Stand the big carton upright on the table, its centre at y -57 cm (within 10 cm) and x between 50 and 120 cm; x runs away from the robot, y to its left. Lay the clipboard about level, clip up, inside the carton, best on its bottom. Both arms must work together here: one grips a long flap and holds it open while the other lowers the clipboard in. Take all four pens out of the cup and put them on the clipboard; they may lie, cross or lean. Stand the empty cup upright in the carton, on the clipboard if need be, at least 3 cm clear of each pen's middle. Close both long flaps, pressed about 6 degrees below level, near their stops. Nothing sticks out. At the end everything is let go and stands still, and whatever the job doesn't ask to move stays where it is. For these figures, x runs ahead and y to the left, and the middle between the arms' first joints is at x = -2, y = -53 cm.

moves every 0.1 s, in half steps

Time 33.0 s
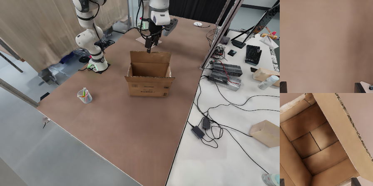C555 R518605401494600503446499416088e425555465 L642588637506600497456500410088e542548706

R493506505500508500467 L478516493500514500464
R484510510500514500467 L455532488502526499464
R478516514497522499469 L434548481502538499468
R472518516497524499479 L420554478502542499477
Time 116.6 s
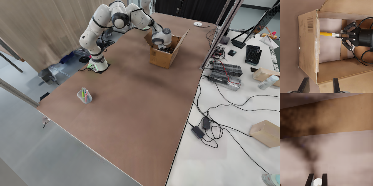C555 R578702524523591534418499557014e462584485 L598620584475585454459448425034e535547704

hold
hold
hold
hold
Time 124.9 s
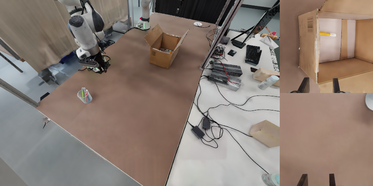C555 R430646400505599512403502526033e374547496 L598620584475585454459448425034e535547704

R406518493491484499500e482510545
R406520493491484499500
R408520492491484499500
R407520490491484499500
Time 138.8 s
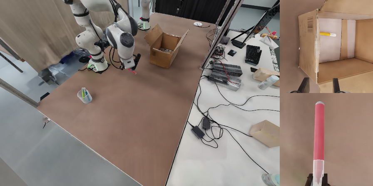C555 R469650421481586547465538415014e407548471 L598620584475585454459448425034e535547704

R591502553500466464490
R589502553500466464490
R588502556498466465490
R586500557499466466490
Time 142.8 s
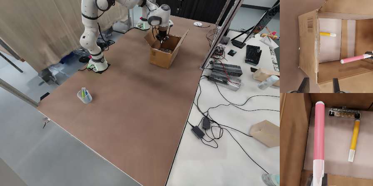C555 R557664523510595528593501463014e439559488 L598620584475585454459448425034e535547704

R533596528501506497490
R533596527501506496490
R531596527499506496490
R528596524499506496490
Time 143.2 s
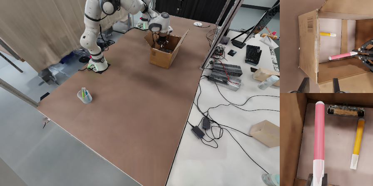C555 R560680527510595528593501463014e447565489 L598620584475585454459448425034e535547704

R526596520501506497490
R524570513501506497490
R520564508501506497490
R518558504501506496490
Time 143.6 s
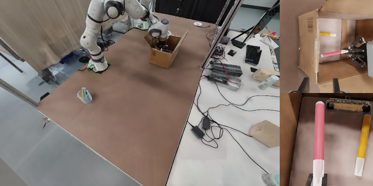C555 R561691529510595528593502462014e452571489 L598620584475585454459448425034e535547704

R517554505501506496490
R515544505501504496490
R512540504
R512534504
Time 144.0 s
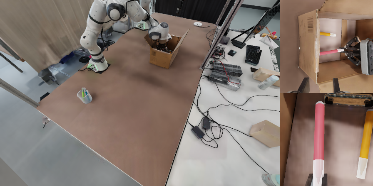C555 R561697529510595528592501462014e455574489 L598620584475585454459448425034e535547704

R511532502
R511528502
R511524502
R511524502
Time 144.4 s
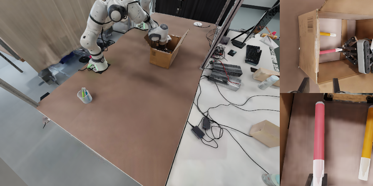C555 R561701529510595528592501461014e456575489 L598620584475585454459448425034e535547704

R511524502
R511524502
R511520502
R511514502
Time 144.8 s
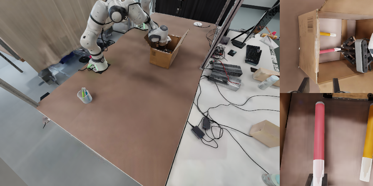C555 R562703529510595528592502461014e457577489 L598620584475585454459448425034e535547704

R510510503
R510506503
R507506502
R504504501
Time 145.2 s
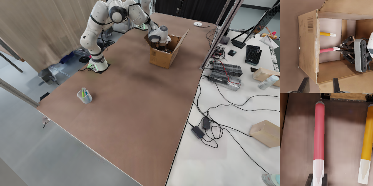C555 R563704529512595528592500461014e458577489 L598620584475585454459448425034e535547704

hold
hold
hold
hold
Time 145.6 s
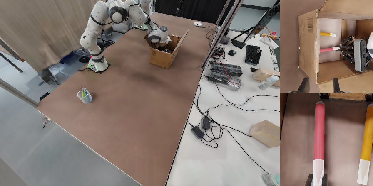C555 R563704529512595528592500461014e458578489 L598620584475585454459448425034e535547704

R499500498500502500519
R497500499501502502519
R497500499501502502519
R497500499501502502510
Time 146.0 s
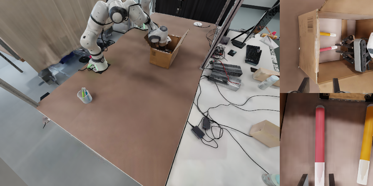C555 R563704529513595528592500461032e458578489 L598620584475585454459448425034e535547704

hold
hold
hold
hold
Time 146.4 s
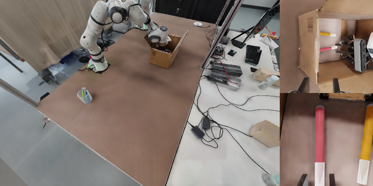C555 R563704529513595528592500460033e458578489 L598620584475585454459448425034e535547704

hold
hold
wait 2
R498470501
R498440501
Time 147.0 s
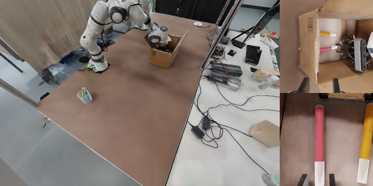C555 R563704529512595528592500460033e457577489 L598620584475585454459448425034e535547704

R498412501
R495390498
R488382491
R483384487
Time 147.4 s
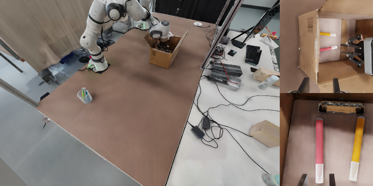C555 R564690529512595529592501460033e453572488 L598620584475585454459448425034e535547704

R478388480
R474394475
R469398473
R467400472
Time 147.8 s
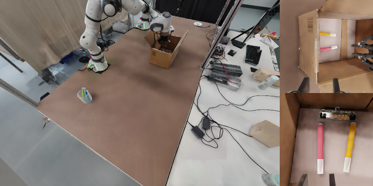C555 R564675526512595529592500460033e447566487 L598620584475585454459448425034e535547704

R463402468
R459402468
R454408459
R449414452
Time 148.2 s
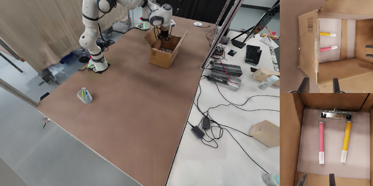C555 R561662521512595528591500460033e441560486 L598620584475585454459448425034e535547704

R444426444
R439434437
R435450430
R431460425
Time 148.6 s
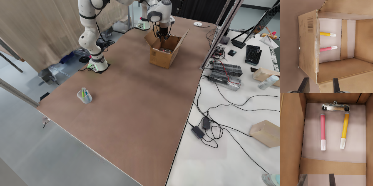C555 R556653511512595528591501459033e433556484 L598620584475585454459448425034e535547704

R429474419
R428484417
R426490418501502497500
R426492418502506499500
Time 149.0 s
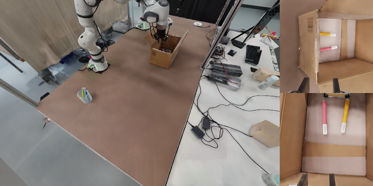C555 R549651500511595528591501458033e427552483 L598620584475585454459448425034e535547704

R425492421501512502500
R425490421501518502500
R424490423503524501500
R425490425503528503500
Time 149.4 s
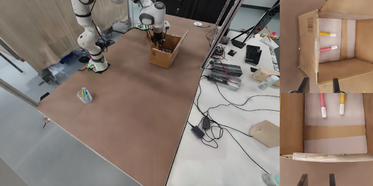C555 R540651485511596526586504450033e420549482 L598620584475585454459448425034e535547704

R423490426504536505500
R423488426503540508500
R421488428503546508500
R422488430503548508500
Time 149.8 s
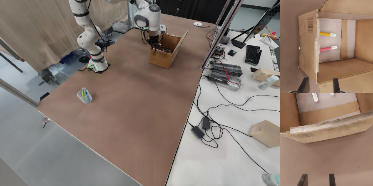C555 R531651473511596524574508434033e413547483 L598620584475585454459448425034e535547704

R422488430503552509500
R423490432503554509500
R423490432503556509500
R425490433503556509500
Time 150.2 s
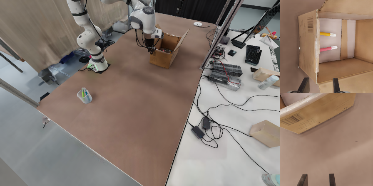C555 R522651462512597523554513417033e407546483 L598620584475585454459448425034e535547704

R425490433504556511500
R425490433502556512500
R425492433502556512500
R426492435500556511500
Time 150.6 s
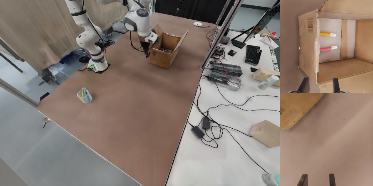C555 R513651451511597522527518405033e402545484 L598620584475585454459448425034e535547704

R424492436500556511500
R423492438500556511500
R421492439500556511500
R422492441500556511500
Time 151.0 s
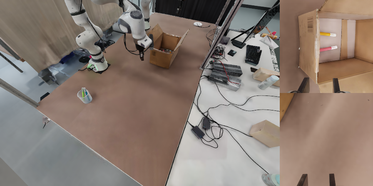C555 R505651443511597519502519402033e399545485 L598620584475585454459448425034e535547704

R420494443500556511500
R421494445501556510500
R419494446501556510500
R418496448501556508500
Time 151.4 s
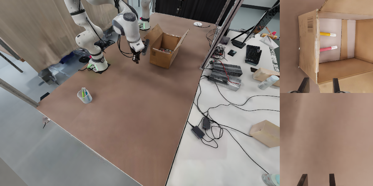C555 R494651432510598517469520407033e395545486 L598620584475585454459448425034e535547704

R416496449501558508500
R416496454499558509500
R414496456499556509500
R415496458499556509500
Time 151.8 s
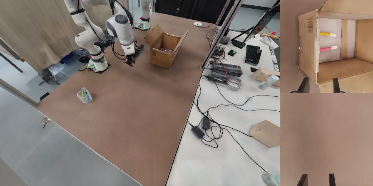C555 R483652424509598515443518420033e392545488 L598620584475585454459448425034e535547704

R413496459500556506500
R413496459500556506500
R412496461500558506500
R413498463500558506500
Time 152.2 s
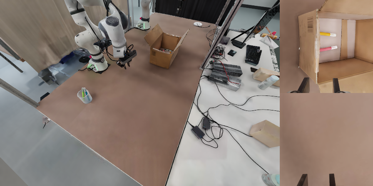C555 R472652417509599514422515440033e389545491 L598620584475585454459448425034e535547704

R411498466500556506500
R412498468498556505500
R410498468498556505500
R411498470498558505500
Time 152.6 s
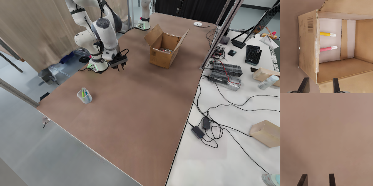C555 R460652410508599512407512465033e387545493 L598620584475585454459448425034e535547704

R409500471498558505500
R409500471498558505500
R410502473497556503500
R410502473497556503500
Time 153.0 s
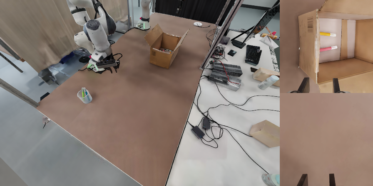C555 R448653405507599510401508493033e385545497 L598620584475585454459448425034e535547704

R410502475497556503500
R410502475495558504500
R412504474495558504500
R412504474495558504500
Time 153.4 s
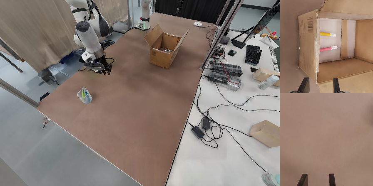C555 R435654401506599508403504522033e385546499 L598620584475585454459448425034e535547704

R412504472494556502500
R413506469492556503500
R413506469492556503500
R413506471493558505500
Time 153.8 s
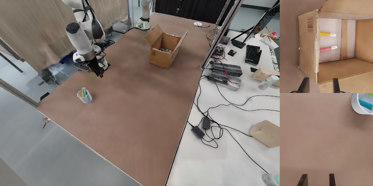C555 R422654396505600506413502549033e385546501 L598620584475585454459448425034e535547704

R413506471495558504500
R413506471495556504500
R413506469495556504500
R412508468493556505500
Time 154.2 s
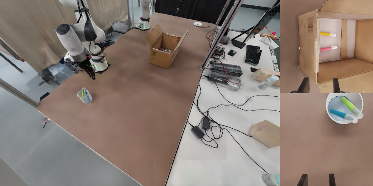C555 R409655392503600504430500572033e387546501 L598620584475585454459448425034e535547704

R418510467495554504500
R428510470495548504500
R441510472497540503500
R460508478496526501500
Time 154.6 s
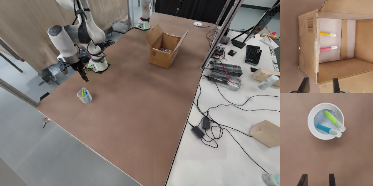C555 R399656390502600502449499586033e388546500 L598620584475585454459448425034e535547704

R469504477496522501500
R470502477496520501500
R470502477496518501500
R471502478496516501500
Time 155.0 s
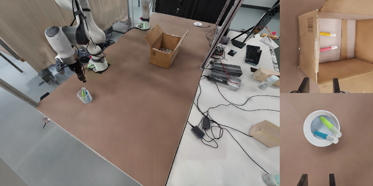C555 R395656388501600502458499591033e388546499 L598620584475585454459448425034e535547704

R473502478496514501500
R476502479496514501500
R476502479496514501500
R476500481498512501500
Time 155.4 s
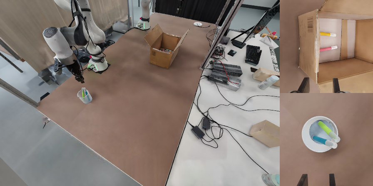C555 R392657387500600501464499593033e389545498 L598620584475585454459448425034e535547704

R481500483498508501500
R486500486
R491500486
R493500487
